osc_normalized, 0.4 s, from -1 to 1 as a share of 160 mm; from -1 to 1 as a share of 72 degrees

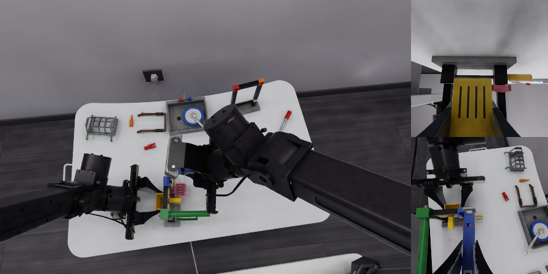R 278 6 197, 15 61 -78, 98 -18 5, 13. L 241 93 65, -9 -76 -64, 99 -11 0, 40. Camera 135 -7 743, 37 -5 -93, -13 -99 0

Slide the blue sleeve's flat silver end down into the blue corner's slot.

[-0.014, 0.016, -0.147, 0.007, -0.009, 0.020, 1.00, 0.000, 0.000, 0.000, 0.000, 0.000, 0.000, 1.00]
